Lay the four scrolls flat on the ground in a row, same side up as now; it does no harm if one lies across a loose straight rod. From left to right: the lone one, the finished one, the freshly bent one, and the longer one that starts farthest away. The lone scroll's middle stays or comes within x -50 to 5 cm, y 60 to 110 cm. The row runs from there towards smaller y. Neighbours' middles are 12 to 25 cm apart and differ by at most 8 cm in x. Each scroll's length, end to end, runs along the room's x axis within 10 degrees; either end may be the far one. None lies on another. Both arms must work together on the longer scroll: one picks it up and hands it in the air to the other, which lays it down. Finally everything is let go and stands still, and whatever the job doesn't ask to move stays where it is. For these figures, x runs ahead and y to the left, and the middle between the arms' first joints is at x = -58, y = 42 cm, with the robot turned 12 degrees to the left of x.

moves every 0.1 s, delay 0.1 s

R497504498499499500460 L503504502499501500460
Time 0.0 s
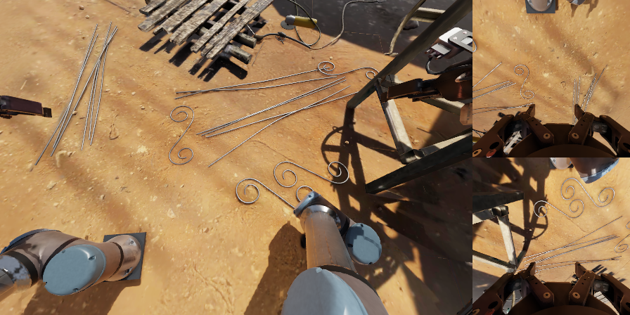C568 R614588331497588547400499496088 L374592316496590544400498494088

R495508496499498499460 L506507505499501500460
R487519490497495498460 L514519512497503500460
R479530484496492498490 L521528518496505501490
R469545476494487496460 L532543527493508501460
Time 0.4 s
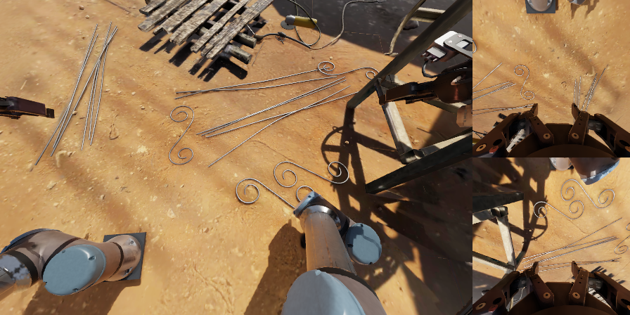C568 R612591330497589545400500494060 L376595317496590543400498496061

R460558469492484495464 L541555534491510502464
R453569463490481494477 L549566541490512502477
R449576459489479494477 L554573545489513502477
R446580457488478494487 L557577547488514502483
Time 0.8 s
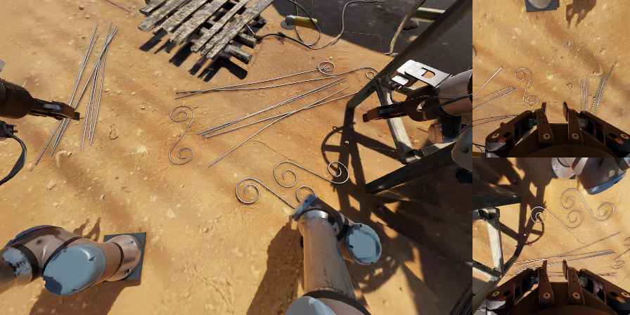C568 R604603324495592539402502482032 L384606324498593537400497503035

R445582455488477494500 L558579548488515502495
R444583455488477493500 L559580548488515502500
R444584454488476493500 L559580548488515502500
R443584454488476493500 L559581548488515502500
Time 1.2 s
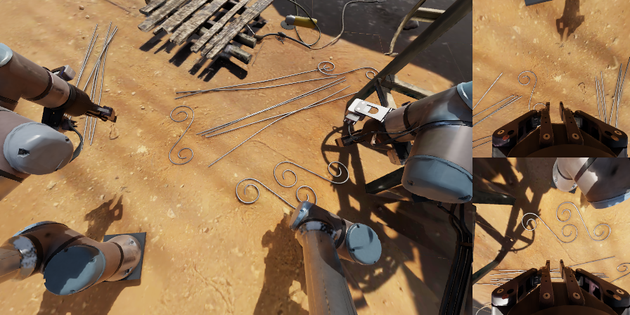C568 R590622314493596529407504464024 L398625336500596528401496516024

R443584454488476493500 L559581549487515502500
R444584454488477493500 L560580550487515502500
R444584454488477493500 L560580550487514502500
R444585454488477493500 L560581550488514502500
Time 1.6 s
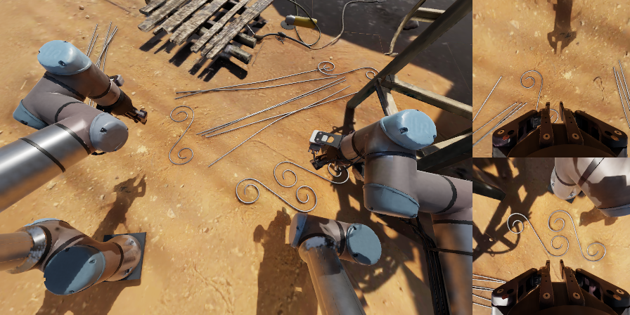C568 R575645302494599516418504443024 L414647349501599516405496530024

R444585453488477493500 L560581549488514502500
R449587456489479494500 L556583546489514502500
R453588459490480494500 L552585543489513501500
R464585468492485496500 L541583534491510501500
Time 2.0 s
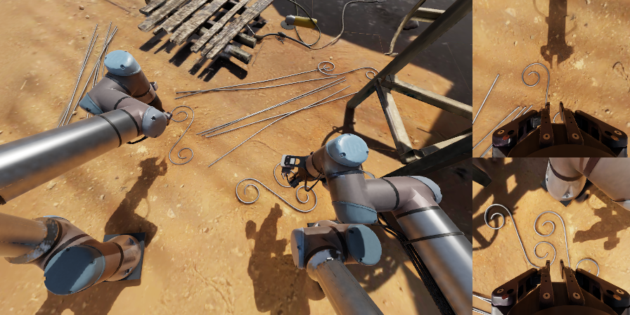C568 R563663293497600506428502430024 L426664359500600507408498540024

R473582475494488497500 L532581526493508501500
R483571483496492498500 L521572517496505500500
R490560489498495499500 L513563511498503500500
R495545493 L507548506
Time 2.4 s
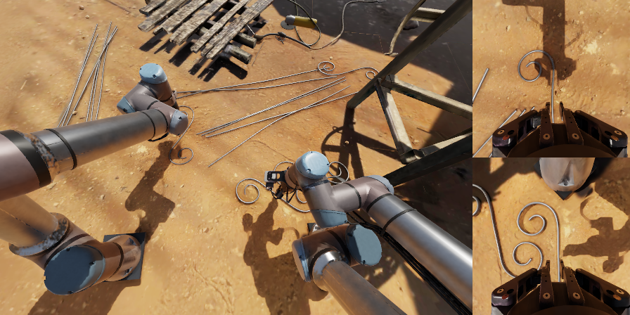C568 R555683287499600501436500423024 L435683366500600500411500546024

R497533496 L504536503
R499520498 L502524501
R499512499 L501514500
R500506499 L501508500
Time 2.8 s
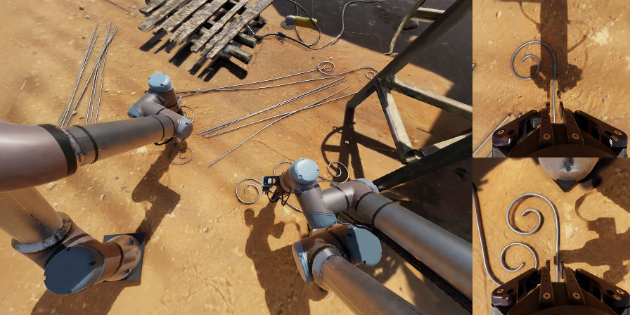C568 R555692286500600500438500422024 L436693367500600500412500547024

R500503499 L501504500
L501503500
hold
hold
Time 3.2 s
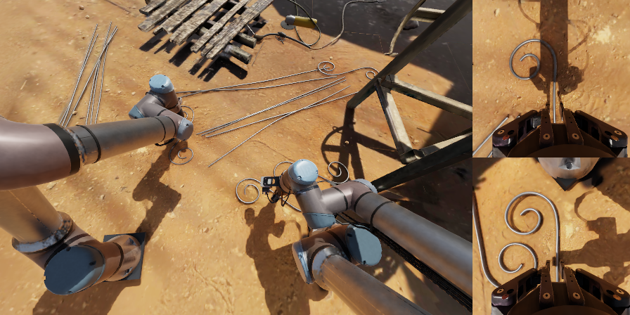C568 R555693285500600500438500422024 L436694367500600500412500547024

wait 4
R499500500 L499500500
R499501500 L499501499
R499502499 L499502499
R499502499 L499503499
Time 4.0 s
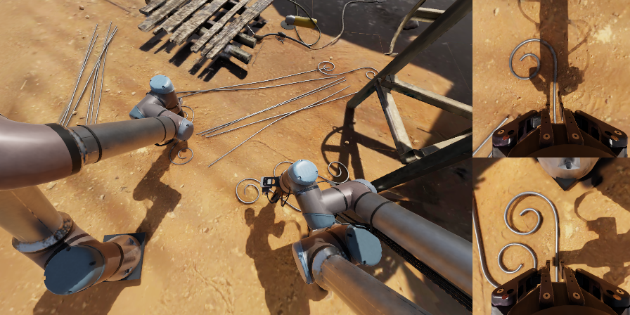C568 R554693285500600500438500422024 L436694367500600500412500547024

R499503499 L499503499
R500503498 L499504499
R500502499 L499503499
R500502499 L499503500
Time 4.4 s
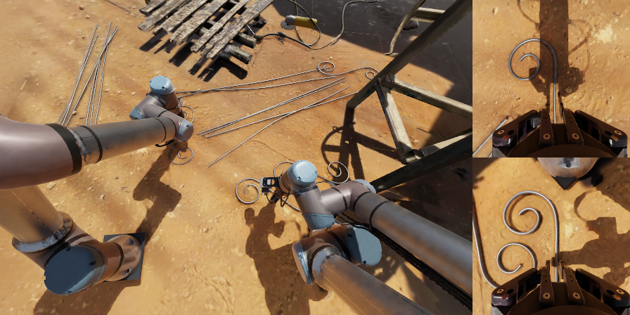C568 R554694285500600500438500422024 L436695366500600500412500547024

R500502499 L499503500
R500503499 L499504500
R500503499 L499504500
R500503499 L499504499
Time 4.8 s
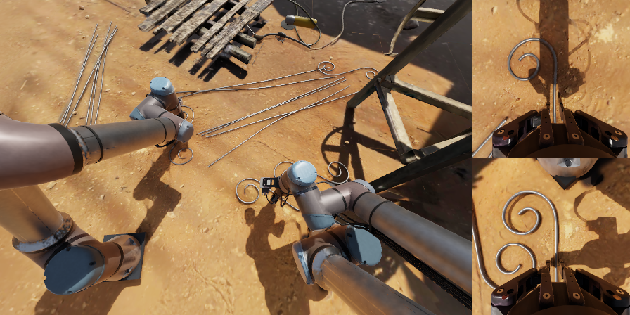C568 R554694285500600500438500422024 L436696366500600500412500547024

R500503499 L499504499
R500502499 L499503499
R500502499 L499503500
R500502500 L499503500
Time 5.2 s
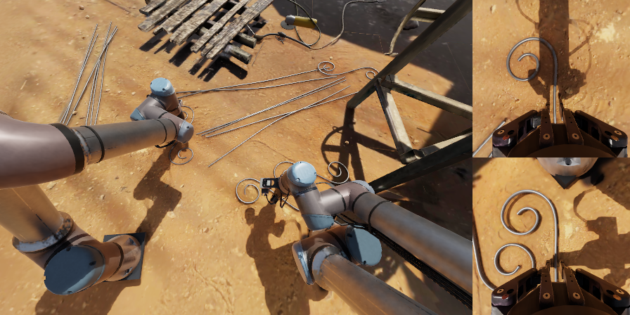C568 R554695284500600500438500422024 L436697366500600500412500547024

R500502500 L499504500
R500502500 L499504500
R500503500 L499504500
R500503500 L499504500
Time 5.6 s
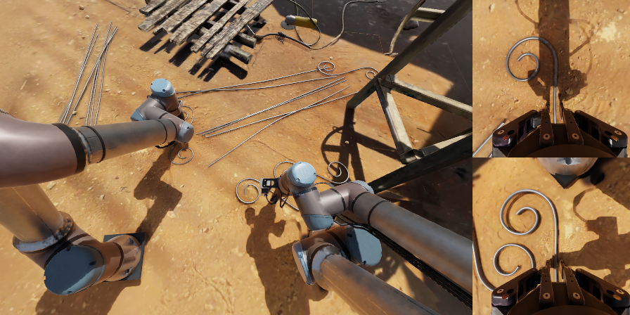C568 R554695284500600500438500422024 L436697366500600500412500547024

R500502500 L499503500
L499502500
hold
hold
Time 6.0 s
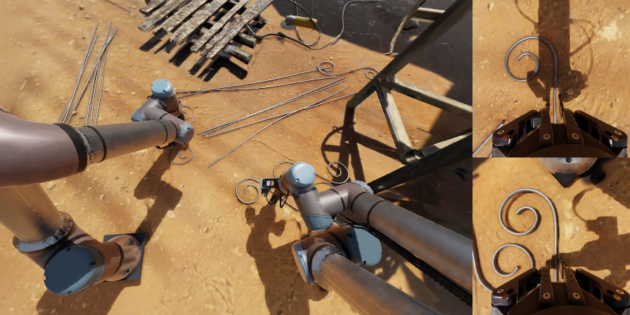C568 R554696284500600500438500422024 L436698366500600500412500547024

hold
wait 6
R500500500500500499476 L500500500500500500476
R500500500500500499476 L500500500500500500476
R500500500500500499476 L500500500500500500476
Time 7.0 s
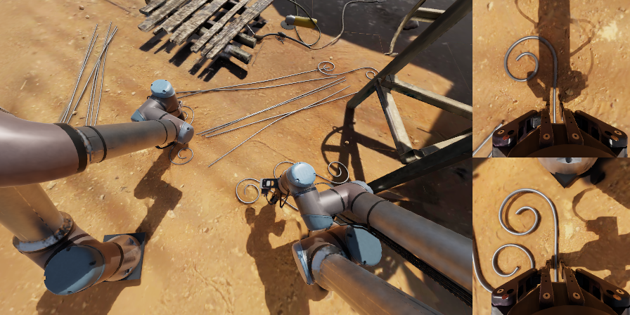C568 R554696284500600500438500422024 L436698366500600500412500547024

hold
R499500500500500500488 L500500500500500500487
R499500501500500500493 L501500500500500500493
R499500501500500500493 L500500500500500500493
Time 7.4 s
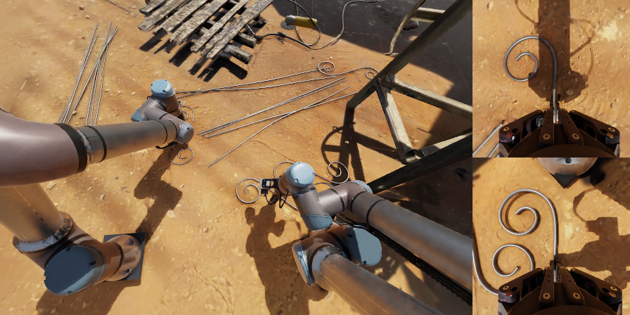C568 R554696284501600500438500422007 L436698366500600500412500547007

R500500501500500500493 L500500500500500500493
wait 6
R500495499 L500494500
R500491499 L500489500
R499477499 L499473499
R497465500500501500493 L499457498
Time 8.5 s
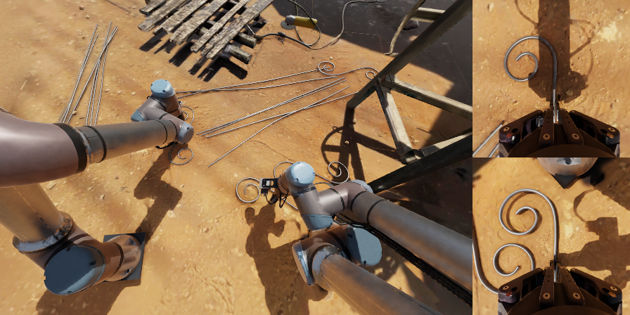C568 R554695284501600500438500422007 L435698366500600500412500547007

R488456501500506500493 L492449490500501500493
R479450502500511500493 L484446482500503500493
R465457503500519500493 L470456465500505500493
R453465505500525500493 L458467450500507500493
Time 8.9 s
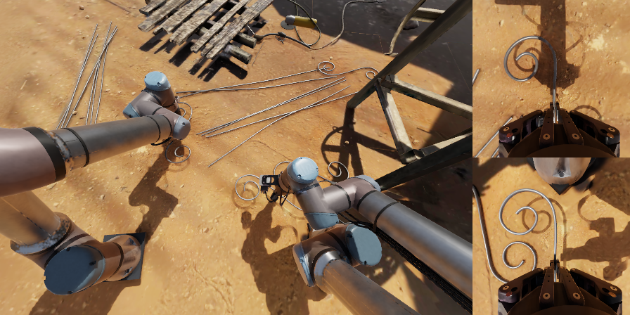C568 R552686285501600500435500424007 L434687364500600500412500548007

R443477506500531500493 L446479435500509500493
R436487507500534500493 L438488425500510500493
R431494507500537500493 L432493419501511500493
R427498508501539500493 L429496415501511500493
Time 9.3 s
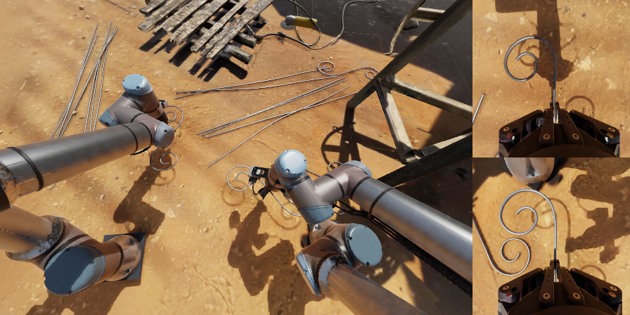C568 R538679287501600500416501445007 L420681347500600499416500555007

R424500508501541500493 L428497413501511500493
R422501508501542500493 L427498412500512500493
R420501509500543500493 L431501416500511500493
R418501509500544500493 L435504421500511500493
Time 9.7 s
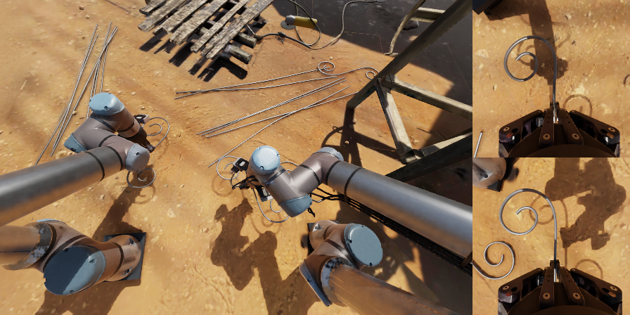C568 R520679290501600500403501477007 L402680326500600499422500562007

R416501509500545501493 L445515433500509500493
R414502509500546501493 L454526444501507500493
R413502509500547500493 L467537460501505500493
R412502509500547500493 L477544472501504500493
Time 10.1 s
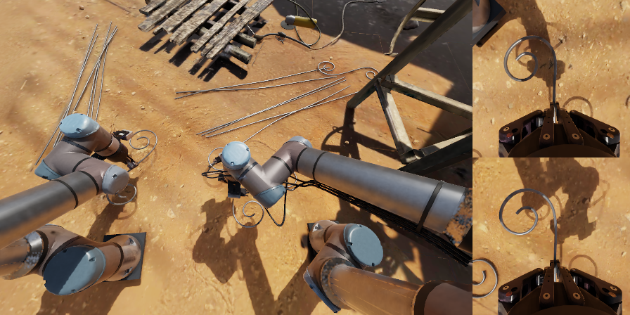C568 R502679293500600500400500510007 L390683312500600499426500568007

R417506508500545500493 L486541484
R421510508500543500493 L492537491
R433523506500536500493 L496528495
R444534505500530500493 L498521498
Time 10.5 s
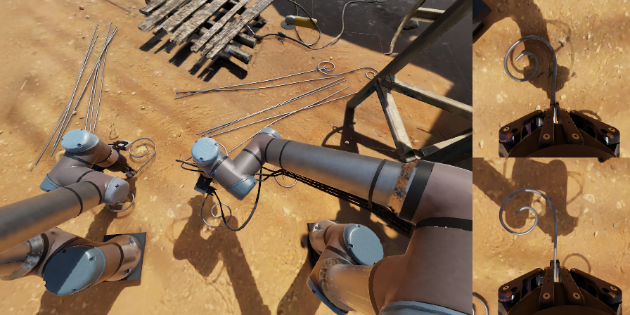C568 R482680295500600500411500546007 L386693307500600500428500569007

R460543503500521500493 L499513499
R473548502500514500493 L499508500
R485543500500508500493 L499504500
R492537499500504500493
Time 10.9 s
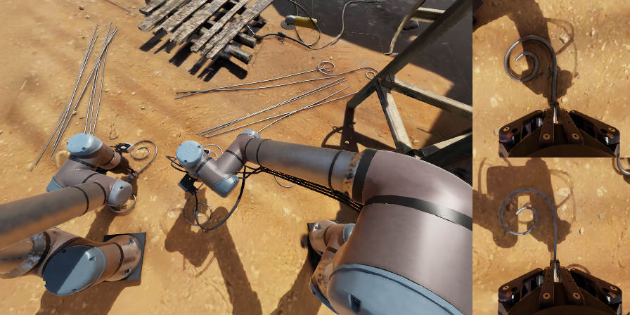C568 R471689297500600500423500563007 L385697307500600500428500570007

R496528499
R499522498
R500514498
R500509498
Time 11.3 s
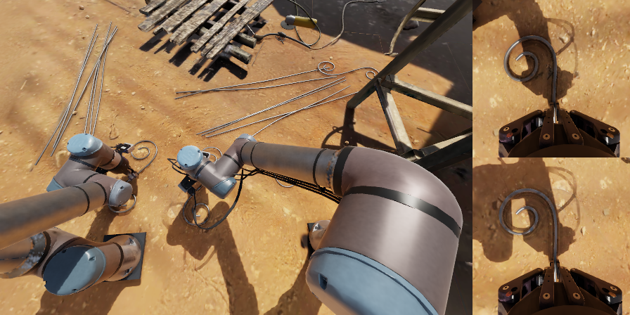C568 R470696297500600501424500565007 L385698307500600500428500570007

R500506498
R500504498
R500503498
R500503498
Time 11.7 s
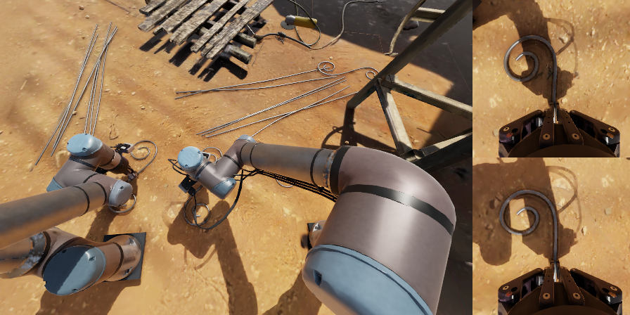C568 R470697297500600501424500565007 L385698307500600500428500570007

R501502498
R501502498
R501502498
R501502498500500499517 L501500500500500500540
R501502498500500499517 L501500500500500500540
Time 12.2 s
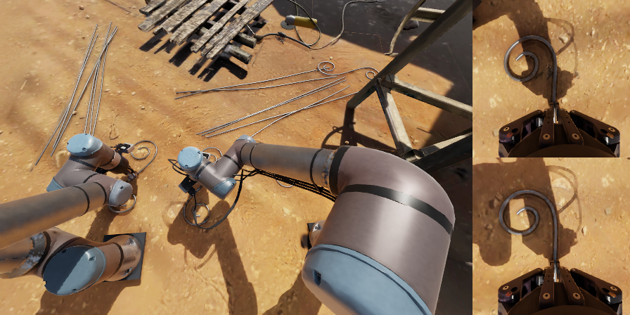C568 R470697297500600501424500565007 L385698307500600500428500570007

R501502498500500499517 L501500500500500500540
R501502498500500499517 L500500500500500500540
R500500498500500500509 L500500500500500500540
L500500500500500500528
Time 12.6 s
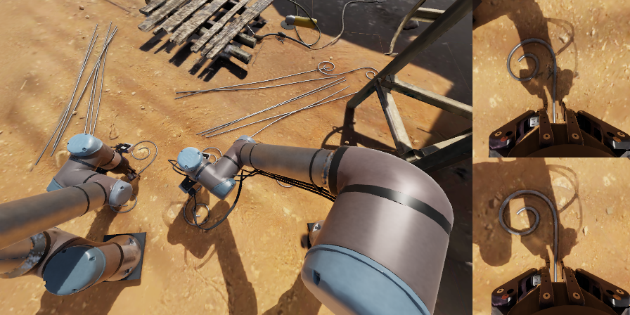C568 R470698297501600501424500565024 L385698307500600500428500570040

L500500500500500500513
L500500500500500500514
L500500500500500500508
hold
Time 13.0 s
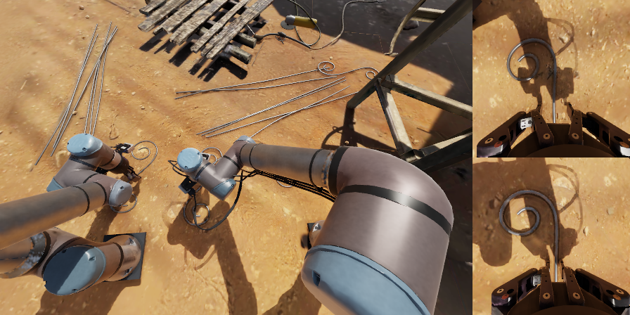C568 R470698297501600501424500565024 L385698307500600500428500570060

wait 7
R500495501 L500494500
R500489501 L500488500
R502473501 L500470500
R504458502500501500500 L500455501500499500500
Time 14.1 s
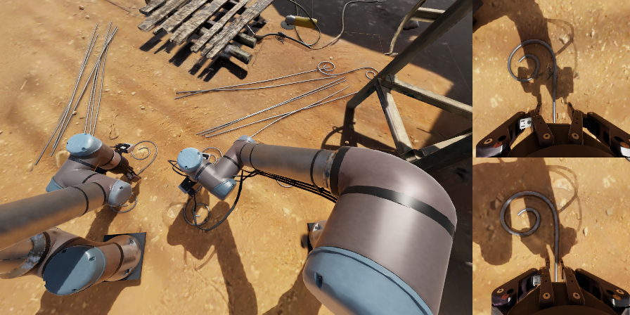C568 R470696296501600501424500565024 L385696307500600500428500570060

R516451503500505500500 L496432501500491500500
R527448504500508500500 L493414502501483500500
R549458507500515500500 L486403502502468499500
R569469509499520500500 L480396502503456499500
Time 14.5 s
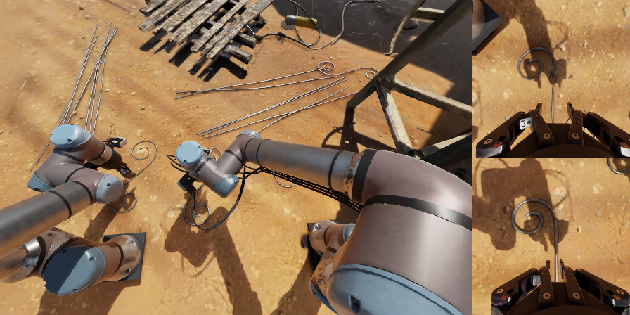C568 R474684297500600501427500568024 L384679307500600500422500563060

R588480511499526500500 L477401502504450499500
R601487512499530500500 L476407502504448500500
R609492512500532500500 L479421501503453500500
R612494513500533500500 L481433501503459500500
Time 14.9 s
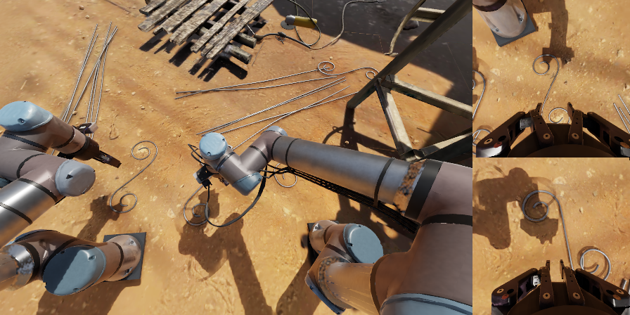C568 R492679300500600500441500581024 L380659308500600503405499532060

R614496513500534499500 L485450501502469500500
R615496513500534499500 L489463501502476500500
R616497513500534499500 L493476501501485500500
R617497512500534500500 L496486501501491500500
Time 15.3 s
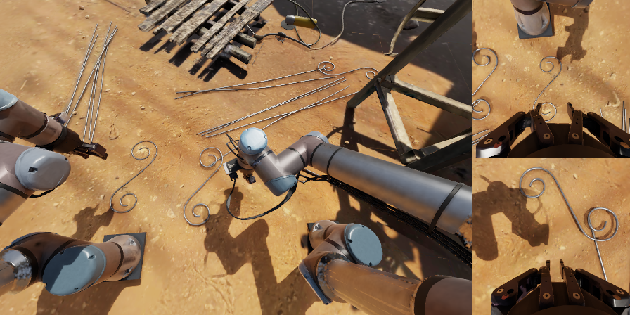C568 R520677303501600500466500594024 L376645309498600504400498503060

R617497512500535500500 L498492500501495500500
R616497512500535500500 L498496500
R616497512500534500500 L499497500
R616497512500534500500
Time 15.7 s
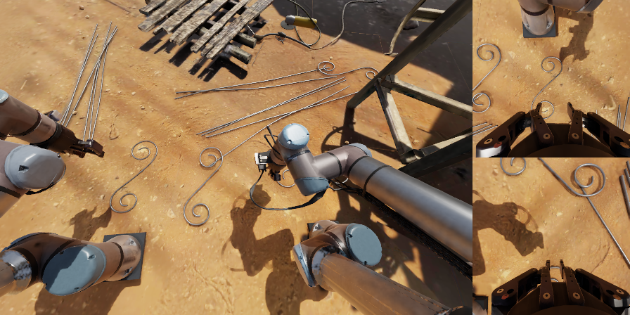C568 R548676306501600500494500600024 L375643309498600505400498497060

R615497512500534500500
R615497511500534500500
R607502510499532500500
R600506509499530500500
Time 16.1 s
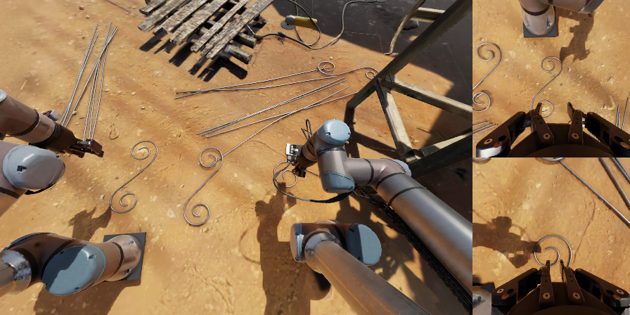C568 R579675310501600500526499597024 L375642309498600505400498497060

R582521507499524500500
R567534506500520500500
R546543504500513500500
R530548502500509500500
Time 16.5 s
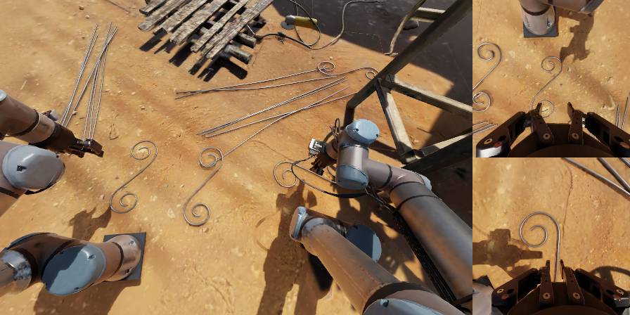C568 R597679312501600500543500590024 L375642309498600505400498497060

R517542500500505500500
R509534499
R504523499
R502514499
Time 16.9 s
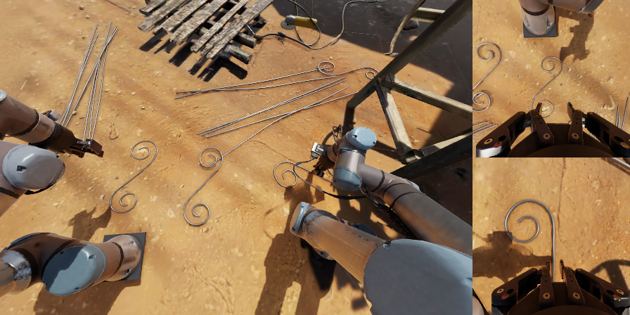C568 R603689312501600500548499588024 L375642309498600505400498497060

R501508499
R500504499
R500502499
hold
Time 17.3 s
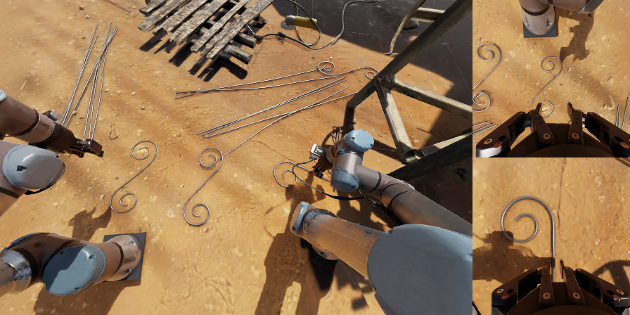C568 R603692312501600500548499588024 L375642309498600505400498497060

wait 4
R500501500
R500502500
R500503500
R500503500
R500504500
R500504500
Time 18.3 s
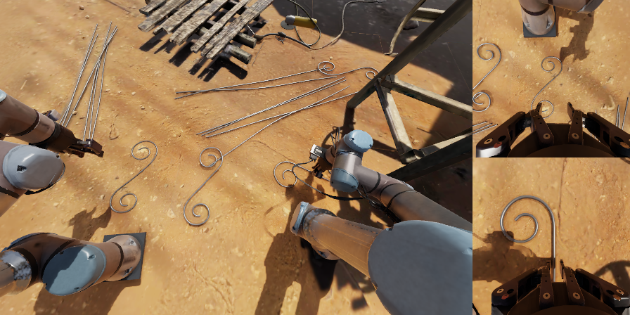C568 R603693312501600500548500587024 L375643309498600505400498497060

R500504500
R500504500500499501500
R500504500
R500504500
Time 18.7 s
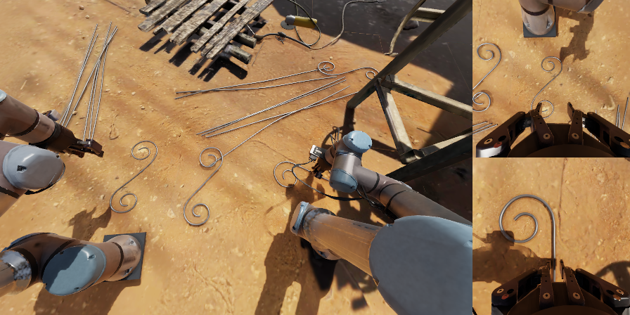C568 R603694312501600500548500588024 L375643309498600505400498497060

R500504500
R500503500
R500503500
R500503500
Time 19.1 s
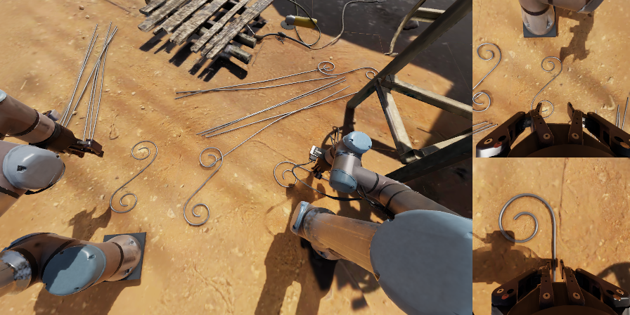C568 R603695311500600500548500588024 L375643309498600505400498497060

R500504500
R500504500
R500504500
R499503500
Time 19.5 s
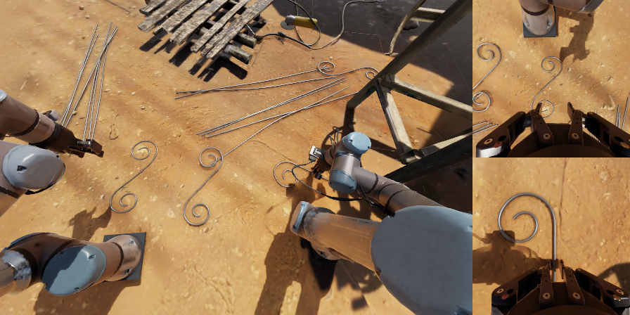C568 R603696311500600500548500588024 L375643309498600505400498497060

R499502500
hold
hold
hold
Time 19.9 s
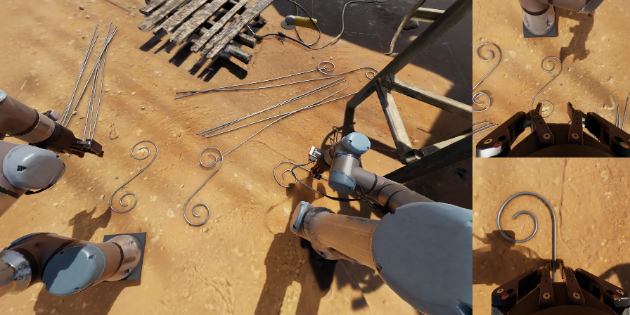C568 R603696311500600500548500588024 L375643309498600505400498497060

hold
R500500500500500500476
R500500500500500500476
R500500500500500500476
hold
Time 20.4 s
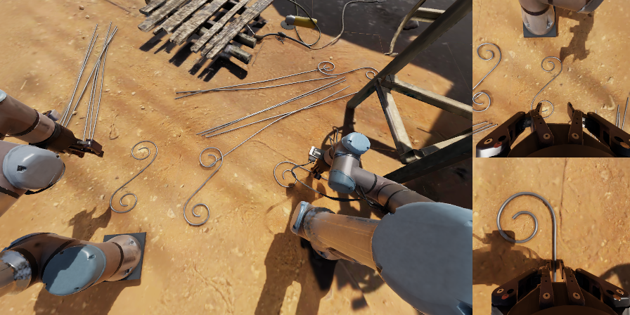C568 R603696311500600500548500588018 L375643309498600505400498497060

R500500500500500500488
R500500500500500500493
R500499500500500500493
R500499500500500500493
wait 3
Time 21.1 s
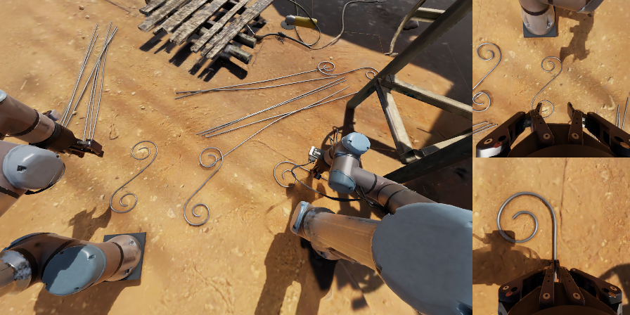C568 R603696311500600500548500588007 L375643309498600505400498497060

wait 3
R501495500
R501491500
R499477500
R498464500
R488455499500497500493
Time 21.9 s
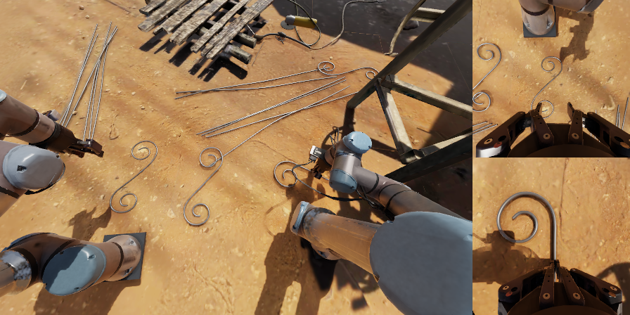C568 R603692311500600500548500588007 L375643309498600505400498497060

R478450498500495500493
R459458497500491500493
R442467496500488500493
R423479494500484500493
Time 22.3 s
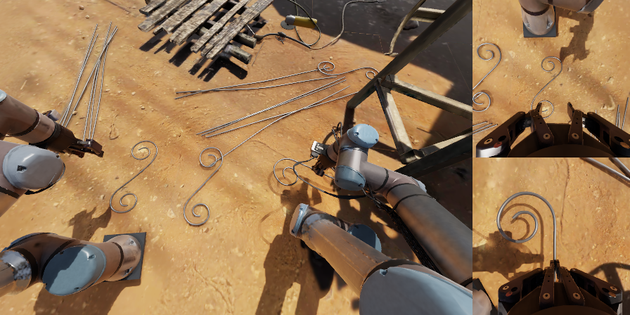C568 R598683311500600500544500590007 L375643309498600505400498497060

R409488493500481500493
R399494492500478500493
R394498492499477500493
R391499492500476500493
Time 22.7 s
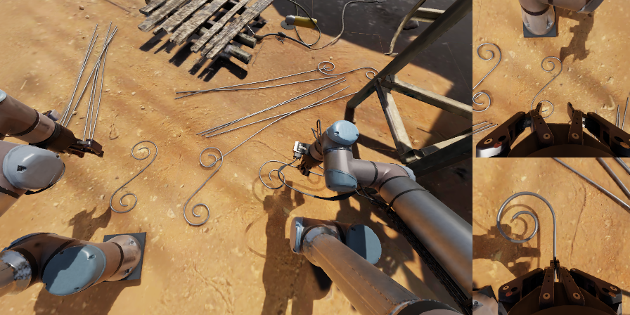C568 R577679311500600500530500595007 L375643309498600505400498497060

R389500491500476500493
R388501491500476500493
R388501491500476500493
R388502491500476500493
